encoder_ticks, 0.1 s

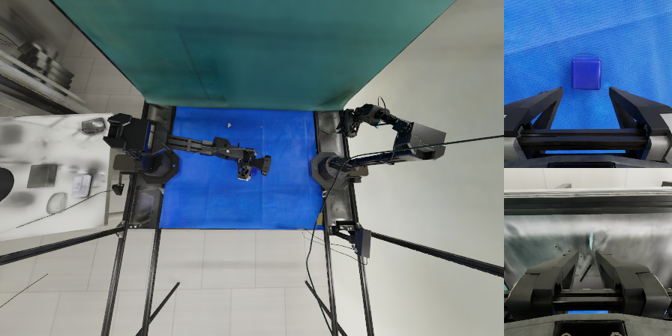R joints -108 -8 50 0 47 73, 234 -542 46, 2 -1 -100, -100 1 -2, 18. L joints -1 23 5 -5 48 16, -13 -20 62, -5 -24 -97, -97 23 0, 56. Camera -163 2 786, 21 -4 -98, 2 -100 5
817,1956,2616,2045,2578,2877,18,2041,2304,2105,1994,2596,2230,56

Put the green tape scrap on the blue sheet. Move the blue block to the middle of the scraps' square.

811,1969,2627,2049,2561,2881,17,2039,2310,2098,1988,2587,2235,56
